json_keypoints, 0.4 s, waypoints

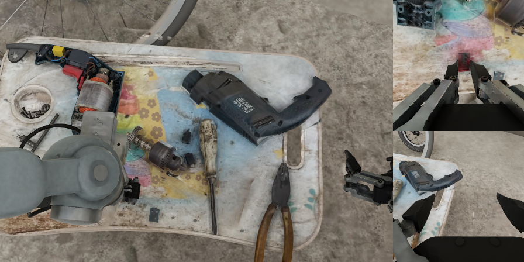R 410 -205 148, 79 13 -60, 15 -99 -1, 92. L 377 199 14, 17 -3 -98, -12 -99 1, 18. Camera 117 71 960, 37 0 -93, -1 -100 0
{"right": {"points": [314.6, -220.1, 219.7, 401.6, -149.6, 149.0, 418.0, -260.6, 147.6]}, "left": {"points": [356.0, 202.4, 131.9, 374.6, 179.8, 13.9, 379.0, 217.5, 13.5]}}

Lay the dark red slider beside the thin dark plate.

{"left": {"points": [356.2, 202.1, 131.7, 373.9, 174.8, 13.7, 379.8, 222.4, 13.3]}}
